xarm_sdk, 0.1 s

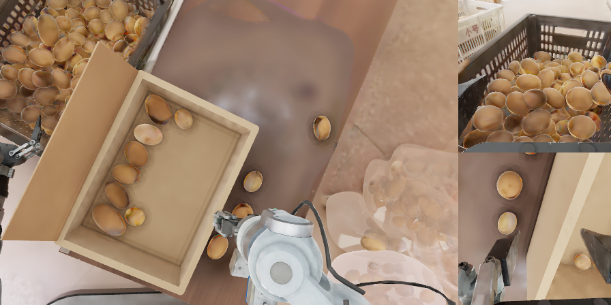R 324 -261 220, 8 9 -99, 12 99 10, 61. L 543 207 103, 95 -16 -27, -16 -99 0, 101. Camera 437 -155 1000, 2 -12 -99, 0 -99 12
right.set_servo_cartesian([324.2, -261.0, 220.3, 174.1, 3.7, 172.6])
right.set_gripper_position(509)
left.set_servo_cartesian([542.8, 207.3, 102.7, 179.1, -74.1, -8.6])
left.set_gripper_position(850)

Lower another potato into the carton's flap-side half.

right.set_servo_cartesian([291.6, -275.0, 208.5, 171.5, 1.3, 168.4])
right.set_gripper_position(558)
